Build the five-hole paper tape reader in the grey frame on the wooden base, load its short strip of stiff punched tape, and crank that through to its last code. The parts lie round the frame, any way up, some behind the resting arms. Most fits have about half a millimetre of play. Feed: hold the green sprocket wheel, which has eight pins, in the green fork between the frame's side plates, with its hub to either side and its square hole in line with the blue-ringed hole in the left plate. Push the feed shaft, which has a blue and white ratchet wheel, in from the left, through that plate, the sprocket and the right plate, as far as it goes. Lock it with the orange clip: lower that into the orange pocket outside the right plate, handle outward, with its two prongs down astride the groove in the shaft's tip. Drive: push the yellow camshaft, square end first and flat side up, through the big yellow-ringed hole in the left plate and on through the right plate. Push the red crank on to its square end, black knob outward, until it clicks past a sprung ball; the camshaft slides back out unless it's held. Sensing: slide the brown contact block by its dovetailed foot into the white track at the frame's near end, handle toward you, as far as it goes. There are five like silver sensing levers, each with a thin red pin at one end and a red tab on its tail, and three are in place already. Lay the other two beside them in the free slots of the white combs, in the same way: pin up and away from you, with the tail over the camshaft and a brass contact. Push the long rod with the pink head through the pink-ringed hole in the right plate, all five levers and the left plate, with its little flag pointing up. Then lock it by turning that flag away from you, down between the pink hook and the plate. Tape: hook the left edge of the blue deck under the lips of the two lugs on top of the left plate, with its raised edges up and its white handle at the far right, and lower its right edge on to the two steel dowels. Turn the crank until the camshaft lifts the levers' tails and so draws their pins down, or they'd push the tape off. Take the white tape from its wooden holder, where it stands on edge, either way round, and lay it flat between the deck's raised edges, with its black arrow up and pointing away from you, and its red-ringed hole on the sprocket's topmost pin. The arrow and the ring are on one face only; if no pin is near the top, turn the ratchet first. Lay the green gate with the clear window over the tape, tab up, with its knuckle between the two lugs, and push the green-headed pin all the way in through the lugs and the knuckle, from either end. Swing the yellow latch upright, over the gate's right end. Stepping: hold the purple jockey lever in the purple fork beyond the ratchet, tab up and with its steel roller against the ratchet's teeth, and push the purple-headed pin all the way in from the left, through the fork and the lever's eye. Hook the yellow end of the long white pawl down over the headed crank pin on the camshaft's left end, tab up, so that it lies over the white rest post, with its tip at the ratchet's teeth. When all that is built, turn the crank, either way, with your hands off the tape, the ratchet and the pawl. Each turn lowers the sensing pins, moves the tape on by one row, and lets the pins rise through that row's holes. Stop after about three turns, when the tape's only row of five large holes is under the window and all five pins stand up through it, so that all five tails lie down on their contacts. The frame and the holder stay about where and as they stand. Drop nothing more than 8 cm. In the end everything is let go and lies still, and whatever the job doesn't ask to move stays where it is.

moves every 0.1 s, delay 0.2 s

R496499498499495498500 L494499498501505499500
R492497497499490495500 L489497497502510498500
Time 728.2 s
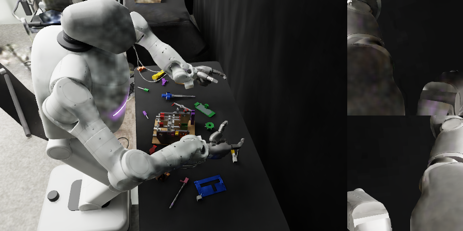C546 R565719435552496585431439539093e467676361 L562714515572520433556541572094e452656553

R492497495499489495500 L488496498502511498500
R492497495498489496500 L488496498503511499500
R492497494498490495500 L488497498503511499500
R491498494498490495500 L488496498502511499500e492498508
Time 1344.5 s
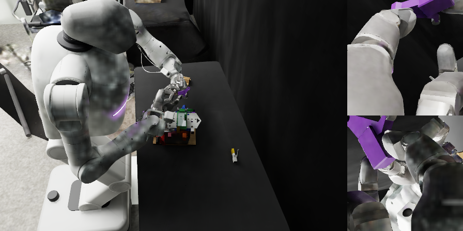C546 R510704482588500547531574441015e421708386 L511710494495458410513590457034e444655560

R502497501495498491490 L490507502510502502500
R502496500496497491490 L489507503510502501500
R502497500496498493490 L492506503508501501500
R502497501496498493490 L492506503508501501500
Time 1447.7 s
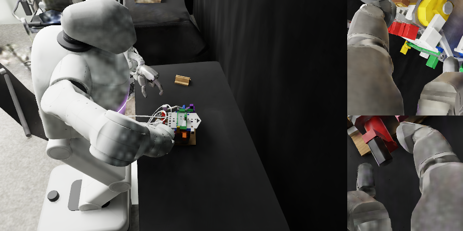C546 R486724430528543586587451496038e469621350 L474731510516577438598483505067e408640575

R498511501
R498510500
R498509500
R499505501
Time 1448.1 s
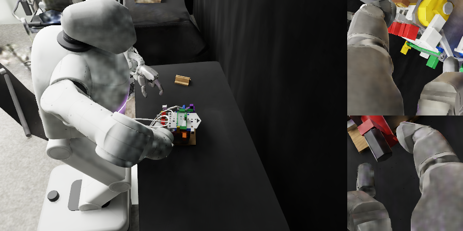C546 R485729430528543586587451496038e471625351 L474731510516577438598483505067e408640575

R500504502
R500506503499500499500
R500506503e501508500
R500505503e501507499
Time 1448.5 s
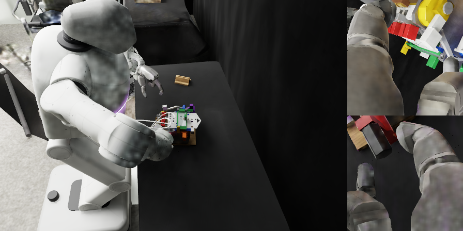C546 R485732431528543586587450497038e473627352 L474731510516577438598483505067e408640575

R500504503
R500504503
R500504502
R500503502
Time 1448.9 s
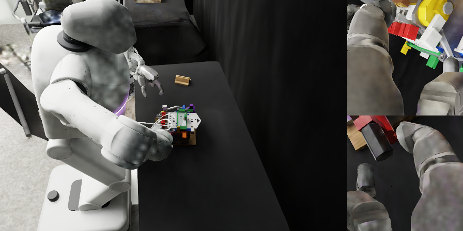C546 R485734432528544586587450497038e474629353 L474731510516577438598483505067e408640575

R501503502
R501502501
R500501502
R500501503
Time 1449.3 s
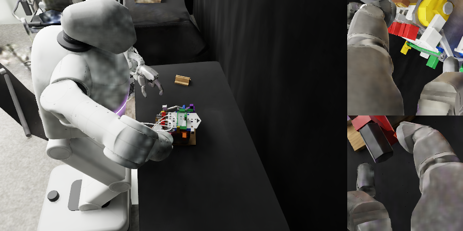C546 R485735433528544586587450497038e475630354 L474731510516577438598483505067e408640575

R501501503
R501502503
R501502503
R501501504
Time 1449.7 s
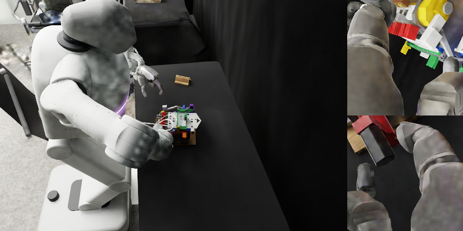C546 R485736434528544586587450497038e475630354 L474731510516577438598483505067e408640575

R500501504
R500502503
hold
hold
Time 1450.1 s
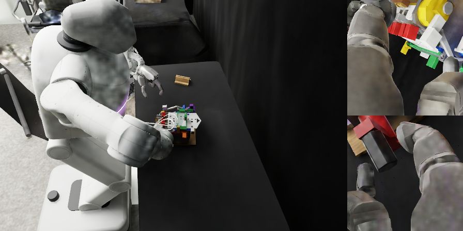C546 R485736436528544586587450497038e476631355 L474731510516577438598483505067e408640575

hold
R500500500500501500461
R500500500500501500461
R500500500500500500487
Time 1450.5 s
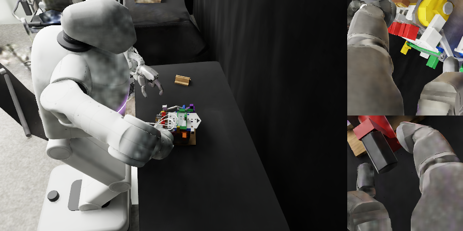C546 R485736436529544585587450497015e476631356 L474731510516577438598483505067e408640575

R500500500500500500487
R500499500500500500487
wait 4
R494503500
R489506501
R492504500
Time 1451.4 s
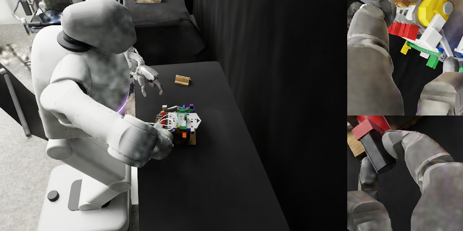C546 R485737436529544585586450496015e476632355 L474731510516577438598483505067e408640575

R494506500
R492509500
R494507500
R496509500
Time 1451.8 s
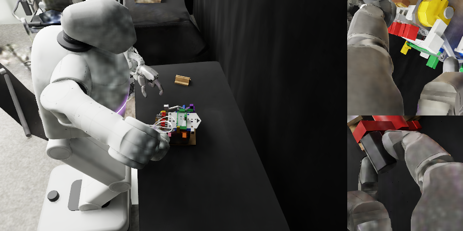C546 R481739436529543585587450496015e477634356 L474731510516577438598483505067e408640575

R496512500
R498509500
R500509499
R502513499
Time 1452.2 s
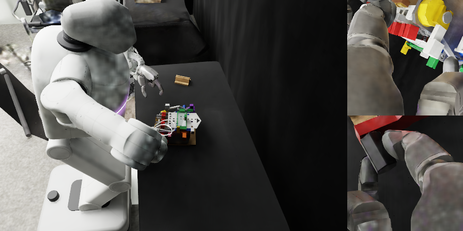C546 R479743436529544585587450496015e478637357 L474731510516577438598483505067e408640575

R501509500
R503508500
R506511500
R504508500
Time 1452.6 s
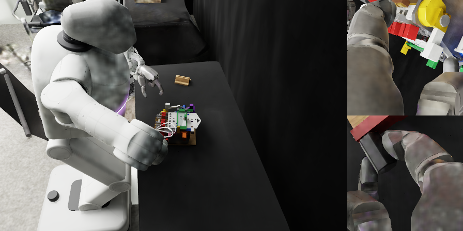C546 R480747436529544585587450496015e479640358 L474731510516577438598483505067e408640575

R506506500
R510507500
R507505500
R508503500
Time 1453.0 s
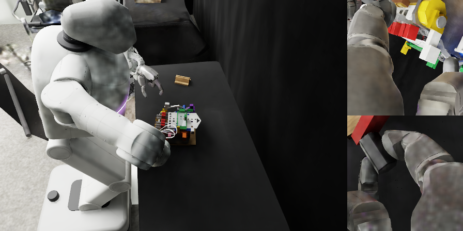C546 R483751436529544585587450496015e480642360 L474731510516577438598483505067e408640575

R512503500
R509502500e499504499
R508500500e498503497
R509499500
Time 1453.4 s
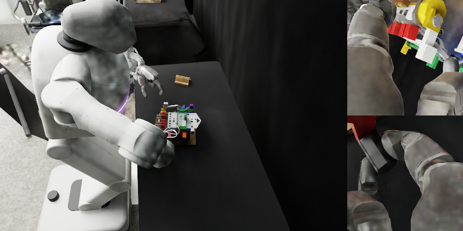C546 R487752436529544585587450497015e481643361 L474731510516577438598483505067e408640575

R509498500
R510495500
R512493500
R511490500
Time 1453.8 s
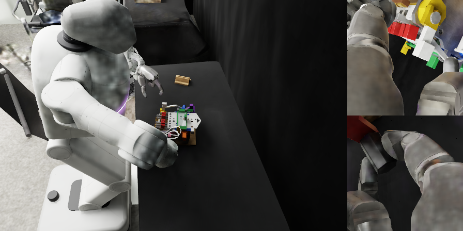C546 R490752435529544585587450496015e480643361 L474731510516577438598483505067e408640575

R508487500
R505486501
R503486501
R501492500
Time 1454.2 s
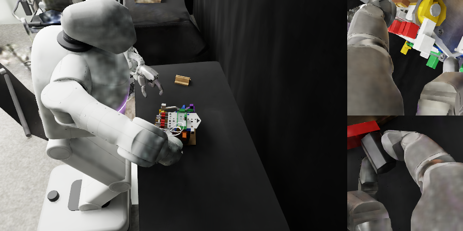C546 R495746435529544585586449496014e480639360 L474731510516577438598483505067e408640575

hold
hold
hold
R497494500
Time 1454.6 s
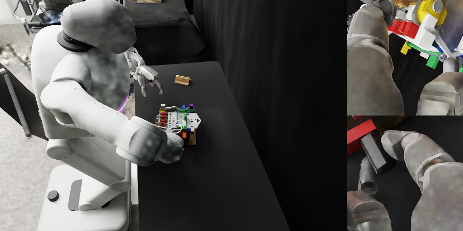C546 R496744436529543585586450496014e480637359 L474731510516577438598483505067e408640575

R496487500
R494486500
R492488500
R490491500
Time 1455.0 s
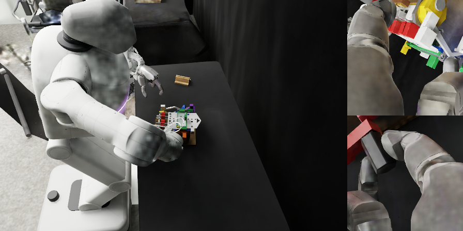C546 R494740436529543585586450496014e478635358 L474731510516577438598483505067e408640575

R489493500
R492496500
R491498500
R488499500e494503492
